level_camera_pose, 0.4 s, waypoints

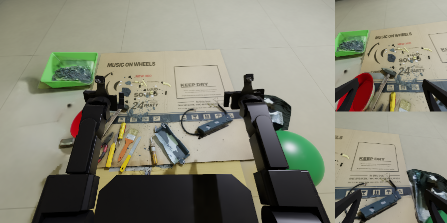R 305 520 393, 11 53 84, 99 -16 -3, 99. L -254 512 386, -9 50 86, 99 14 3, 99. Base. Camera 914, 0 86 50, 100 1 0
R576630348511553584599484497099 L436628346491550586599514503099 B500500500

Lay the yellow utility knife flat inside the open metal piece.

R576669348512554583599483497099 L436668346490552585599514503099
